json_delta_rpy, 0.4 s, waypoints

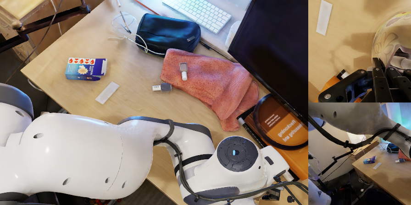R 717 -334 108, 29 -27 -92, -64 66 -39, 5. Camera 423 -293 923, 20 38 -90, 89 -46 0

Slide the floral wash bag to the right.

{"arm": {"position": {"x": 1.8, "y": -7.2, "z": -1.1}, "rotation": {"roll": -0.3, "pitch": 0.6, "yaw": 0.3}, "grip": 0.00}}
